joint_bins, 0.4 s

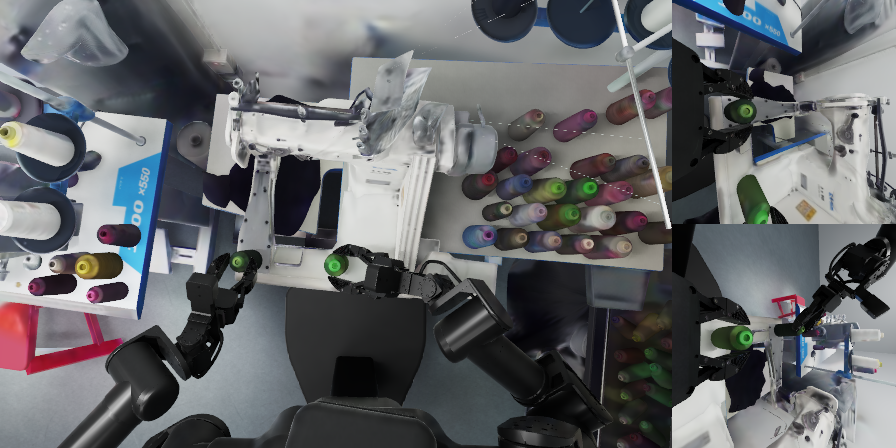R joints 5 -35 34 -142 2 49 43, 262 44 287, 15 80 -58, 98 -18 0, 51. L joints 71 58 29 -153 68 29 35, 269 269 282, 66 -12 -75, -17 -99 0, 49. Camera 296 3 1202, 7 5 -100, 1 -100 -5

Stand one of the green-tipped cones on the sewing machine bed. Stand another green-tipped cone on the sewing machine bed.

126 130 133 133 130 127 127 185 124 131 121 131 126 126 129 184
